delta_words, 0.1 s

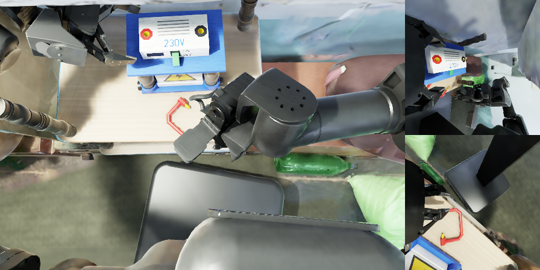R 25 649 93, -17 97 -19, -68 2 73, 32. L -125 495 283, 89 46 -4, -7 5 -100, 100. Camera 730, 0 99 16, 100 0 0

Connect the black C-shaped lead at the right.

R right 43 up 27 near 31 tipnear 5 cw 10 tipleft 7 open 1 L right 24 up 10 near 41 tipaway 3 cw 11 tipright 2 open 1
